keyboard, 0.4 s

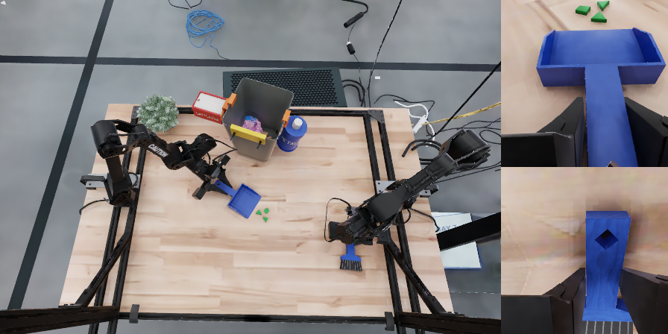R 335 1015 164, -3 96 -27, 100 1 -9, 23. L -81 1014 351, 71 54 -45, -53 0 -85, 24. Camera 1031, 0 92 40, 100 0 0

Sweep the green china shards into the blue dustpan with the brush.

R> a1 r20 s1 x23 L> x24
